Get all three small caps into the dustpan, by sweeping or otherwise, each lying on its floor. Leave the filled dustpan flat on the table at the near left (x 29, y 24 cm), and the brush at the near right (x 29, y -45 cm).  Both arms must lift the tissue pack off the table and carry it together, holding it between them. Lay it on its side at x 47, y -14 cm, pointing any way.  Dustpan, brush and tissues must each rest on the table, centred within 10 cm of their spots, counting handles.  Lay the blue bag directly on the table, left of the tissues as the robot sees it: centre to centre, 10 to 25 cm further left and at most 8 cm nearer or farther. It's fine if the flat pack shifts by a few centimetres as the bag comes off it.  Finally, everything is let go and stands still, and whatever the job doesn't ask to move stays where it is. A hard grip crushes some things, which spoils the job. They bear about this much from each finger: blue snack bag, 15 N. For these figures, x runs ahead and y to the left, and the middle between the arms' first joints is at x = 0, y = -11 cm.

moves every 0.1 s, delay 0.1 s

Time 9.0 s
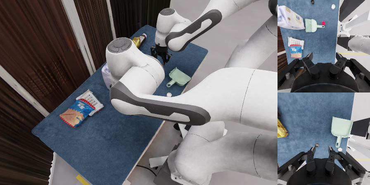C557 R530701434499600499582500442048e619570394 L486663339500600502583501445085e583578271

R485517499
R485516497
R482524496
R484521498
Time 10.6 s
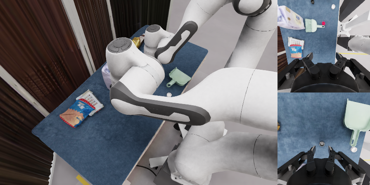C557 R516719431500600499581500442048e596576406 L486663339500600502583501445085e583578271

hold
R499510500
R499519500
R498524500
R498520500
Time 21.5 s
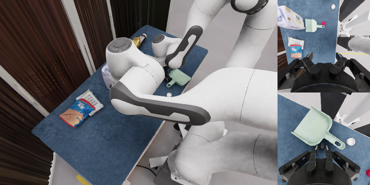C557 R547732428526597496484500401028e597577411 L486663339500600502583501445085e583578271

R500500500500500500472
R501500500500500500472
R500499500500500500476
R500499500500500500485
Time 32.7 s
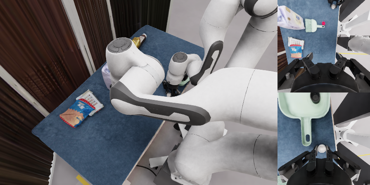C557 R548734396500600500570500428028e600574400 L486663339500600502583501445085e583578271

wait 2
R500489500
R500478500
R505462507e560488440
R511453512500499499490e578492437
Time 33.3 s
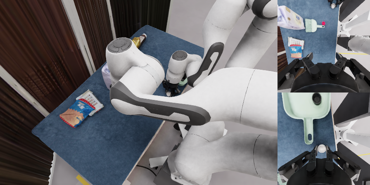C557 R548730397500600500569500428028e606573395 L486663339500600502583501445085e583578271

R516462522498499499490e565497455
R518477528497500498490e541500478
R519498532498500497490
R516502533
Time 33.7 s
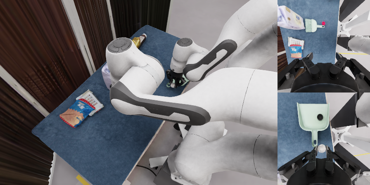C557 R554718406502600499570498428028e627571379 L486663339500600502583501445085e583578271

R515499531499500499490
R518499530499500498490
R518504532499499498490
R515507531499499498490
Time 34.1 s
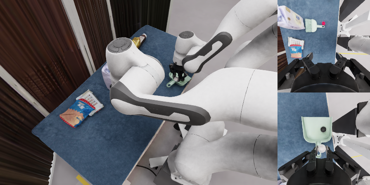C557 R560718419505600498569495428028e625571382 L486663339500600502583501445085e583578271

R513508523
R506513514
R502516507
R502519505
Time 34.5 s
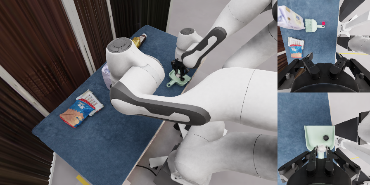C557 R565722427506600497570493429028e621570387 L486663339500600502583501445085e583578271

R502512504
R500508502
R499508500
R500510500
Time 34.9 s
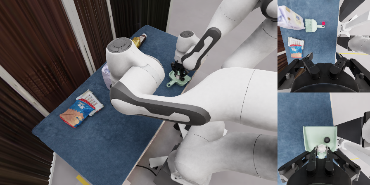C557 R565727428506600497570493429028e614570394 L486663339500600502583501445085e583578271

R499509501
R499507501
R499508500
R500508500
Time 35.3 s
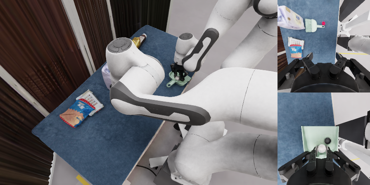C557 R565730428506600497570493429028e611571399 L486663339500600502583501445085e583578271

R499505500
hold
hold
hold
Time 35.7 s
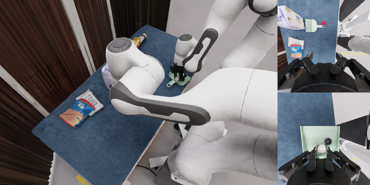C557 R565732428506600497570493429029e609572402 L486663339500600502583501445085e583578271

hold
R500500500500500500520
R500500500499500500520
R500500500499500500520
R500500500500500500512
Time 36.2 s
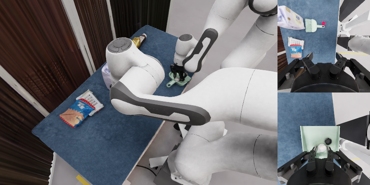C557 R565732428506600496570493429040e609572402 L486663339500600502583501445085e583578271

hold
hold
hold
hold
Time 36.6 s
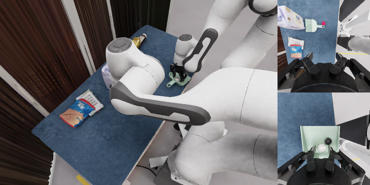C557 R565732428506600497570493429047e609572402 L486663339500600502583501445085e583578271

hold
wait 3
R500488500
R500476500
R489464490
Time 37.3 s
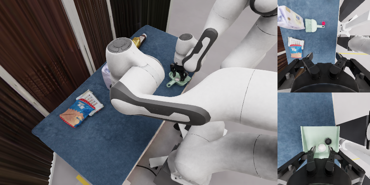C557 R565730429506600496570493428047e611571399 L486663339500600502583501445085e583578271

R479462479
R473479474
R473494475500501501500
R473504477
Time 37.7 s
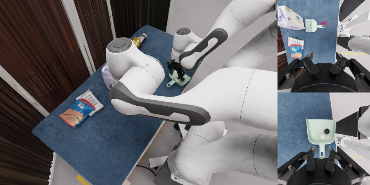C557 R557718421506600497570494429047e622570384 L486663339500600502583501445085e583578271

R482502485
R481499485
R479501482501500500500
R471502474
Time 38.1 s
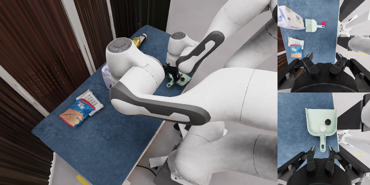C557 R549719414504600497570495428047e617570386 L486663339500600502583501445085e583578271

R481501484
R483500487501500500500
R479501483
R470502473501500501500
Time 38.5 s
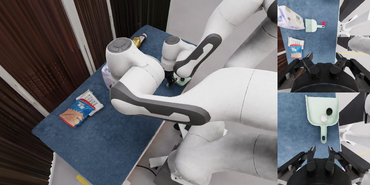C557 R540719407504600498570496429047e613571389 L486663339500600502583501445085e583578271

R481501484
R483501489
R479501483501500501500
R470501474
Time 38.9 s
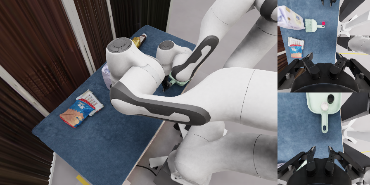C557 R531720399502600498570497429047e607572393 L486663339500600502583501445085e583578271

R482501484
R484500488
R481500485
R477501481501501500500
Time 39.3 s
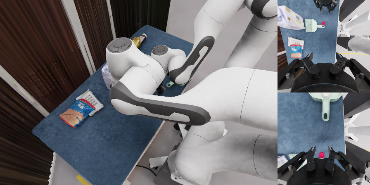C557 R523720391501600498570498429047e601574398 L486663339500600502583501445085e583578271

R482501487
R491500494
R492500494
R492500494501500500500
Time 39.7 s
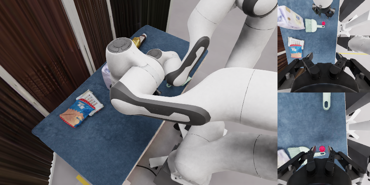C557 R516721386501600498570498428047e595576402 L486663339500600502583501445085e583578271

R491501494
R493500495
R494500496
R494500496
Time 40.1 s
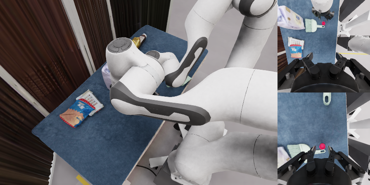C557 R513721384501600499570499428047e593577403 L486663339500600502583501445085e583578271

R494500496501500500500
R495500497
R497499499
hold
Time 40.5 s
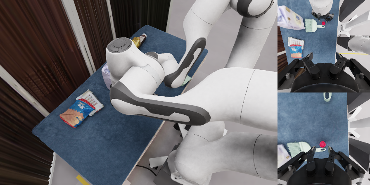C557 R511721382500600499570499428047e592578403 L486663339500600502583501445085e583578271

hold
hold
hold
R500508500
R501516499
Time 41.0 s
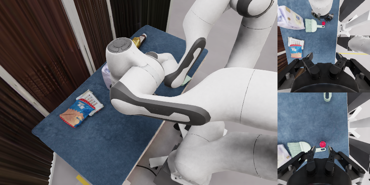C557 R511721382501600499570499428047e591578403 L486663339500600502583501445085e583578271

R501522498
R499518500
R498513500
R499507499
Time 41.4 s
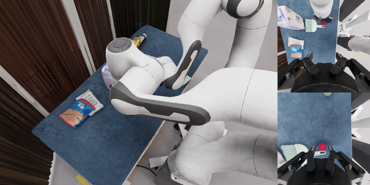C557 R512729382501600499570499428047e586581406 L486663339500600502583501445085e583578271

R500507499
R500506500
R500508500
R499508499
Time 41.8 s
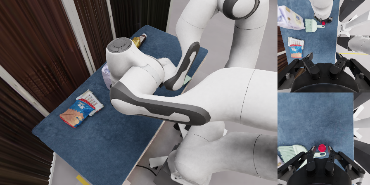C557 R512731382501600500570499428047e583583407 L486663339500600502583501445085e583578271

R499507500
R499506499501500501500
R499504499
hold
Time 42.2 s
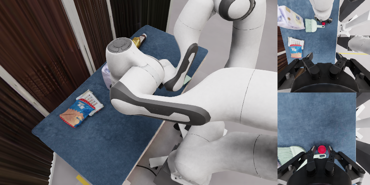C557 R512734382501600500570500428047e581584407 L486663339500600502583501445085e583578271

hold
hold
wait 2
R500500500500500500460
R500500500500500500460
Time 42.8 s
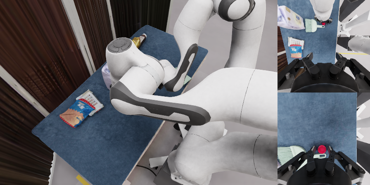C557 R512734381500600500570500428046e581584407 L486663339500600502583501445085e583578271

R500500500500500500460
R500500501500500500465
R499500502500500500471
R499500501500500500471
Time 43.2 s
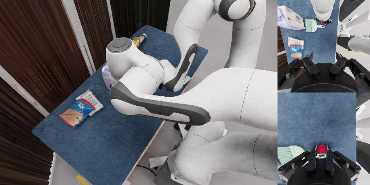C557 R512734381500600500570500428029e581584406 L486663339500600502583501445085e583578271

R500500500500500500471
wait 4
R500488500
R500475500
R509459509500497500490
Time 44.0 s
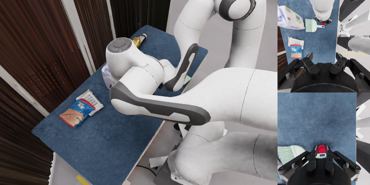C557 R511732381500600500570500428029e583583406 L486663339500600502583501445085e583578271

R520454517500494500490
R529472524500492499490
R529490525500491499490
R528501523499491500490
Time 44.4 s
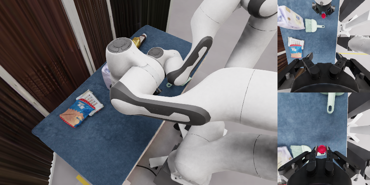C557 R518718389500600501576500435029e599574398 L486663339500600502583501445085e583578271

R517499518499494501490
R519497517500494500490
R521499517500492500490
R529499527500492500490
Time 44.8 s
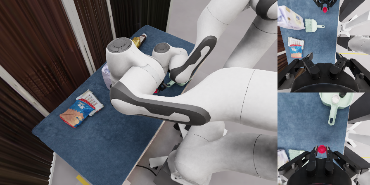C557 R526718397500600499583499444029e605572394 L486663339500600502583501445085e583578271

R520499520501494501490
R518499516500494500490
R520499520500492500490
R529499529500491500490
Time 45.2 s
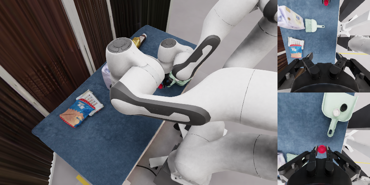C557 R534718405500600500588500452029e610571390 L486663339500600502583501445085e583578271

R520499519501494500490
R518499515500494500490
R521499520500492500490
R529499529500492500490
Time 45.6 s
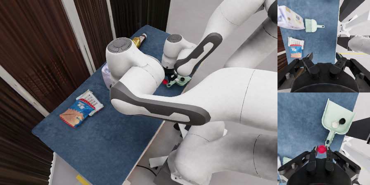C557 R543718414500600500593499462029e615571388 L486663339500600502583501445085e583578271

R520499518500494500490
R517499516500494501490
R521499520500492501490
R529500528501491500490
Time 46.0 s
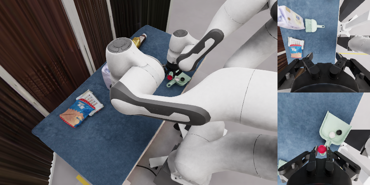C557 R551718423500600499596500472029e618570387 L486663339500600502583501445085e583578271

R520500519501494500490
R517501518500494500490
R521503521500491500490
R527504526500491500490
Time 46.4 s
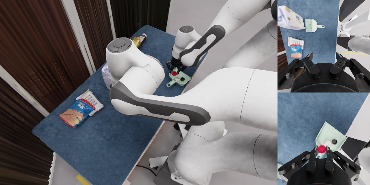C557 R559719431500600499598500482029e620570388 L486663339500600502583501445085e583578271

R519512518501494500490
R509518508
R505520505
R504512504
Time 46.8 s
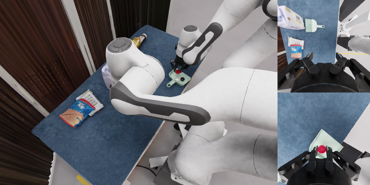C557 R566724438501600500599499489029e618570394 L486663339500600502583501445085e583578271

R501507502
R499508499
R500510500
R500509501
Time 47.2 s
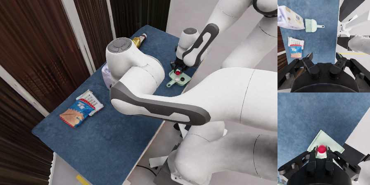C557 R567728438500600500599499489029e613571400 L486663339500600502583501445085e583578271

R500507500
R500507499
R500507500
R500505500
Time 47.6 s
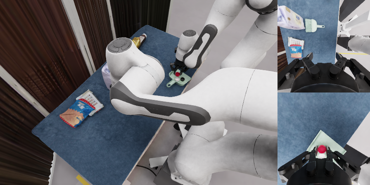C557 R567731439501600500599499489029e610572405 L486663339500600502583501445085e583578271

R500502500
hold
hold
hold
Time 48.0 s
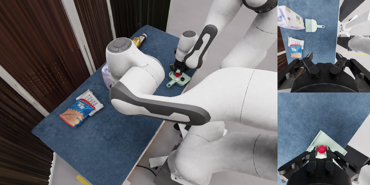C557 R567732439500600500599500489029e609572407 L486663339500600502583501445085e583578271

R500499500500499500519
R500499500500499500519
R500499500500500500519
R500500499500500500512
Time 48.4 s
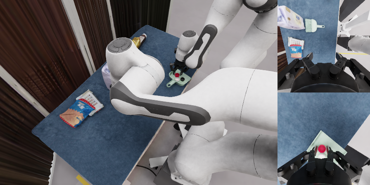C557 R566732439500600500599500490040e609572407 L486663339500600502583501445085e583578271

hold
hold
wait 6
R500489500
R500477500
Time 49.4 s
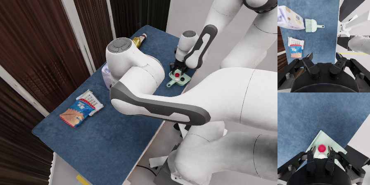C557 R566732439500600500599500490048e610572405 L486663339500600502583501445085e583578271

R493465493500497500500
R486462485500494499500
R479478479499491499500
R475492478499489500500
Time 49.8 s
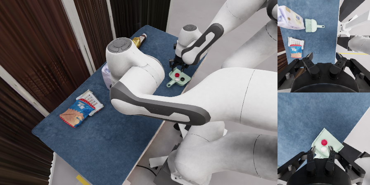C557 R562719435500600501600500496048e620570389 L486663339500600502583501445085e583578271

R473503478499489500500
R473502478499489500500
R472500478500489500500
R472501477500489500500
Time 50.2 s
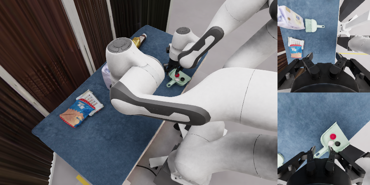C557 R552718426500600500599500513048e618570389 L486663339500600502583501445085e583578271

R472502478500489500500
R472502478500489500500
R472501478500489499500
R472501477500489499500
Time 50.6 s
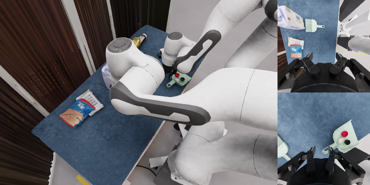C557 R541719416500600500596500529048e613571391 L486663339500600502583501445085e583578271

R472501478499489499500
R472502479499489500500
R472502478500488500500
R472501478500488500500
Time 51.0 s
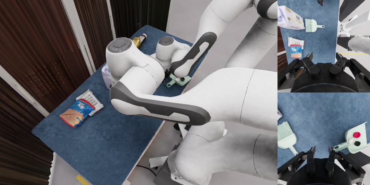C557 R529719407500600500589500545048e607572395 L486663339500600502583501445085e583578271

R472501477500489499500
R472501479500489499500
R471502479500489499500
R472502478500489499500
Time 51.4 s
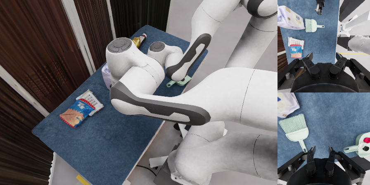C557 R518719397500600500580500560048e599574400 L486663339500600502583501445085e583578271

R473502479500490499500
R476501482501491500500
R480501486501492500500
R484502490500494500500
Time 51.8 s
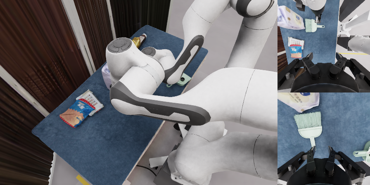C557 R508719388500600500570500571048e592578403 L486663339500600502583501445085e583578271

R489502494500496499500
R491502496500496499500
R492501496501496499500
R491501495500497500500
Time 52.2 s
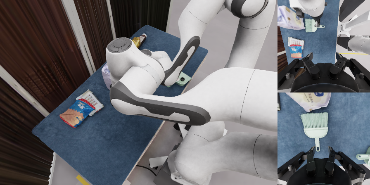C557 R503720385500600500566500575048e588579404 L486663339500600502583501445085e583578271

R493501497500498500500
R494501499500498500500
R494501498501497500500
R493502497501497499500
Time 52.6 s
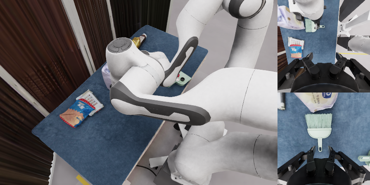C557 R501720383500600500563500578048e586580405 L486663339500600502583501445085e583578271

R495502498
R497502501
R499501502
R499501502
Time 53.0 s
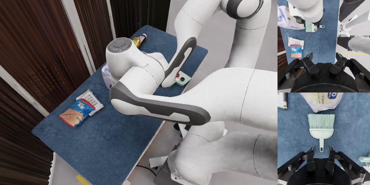C557 R499720381501600500561500579048e585581405 L486663339500600502583501445085e583578271

hold
hold
hold
hold
hold
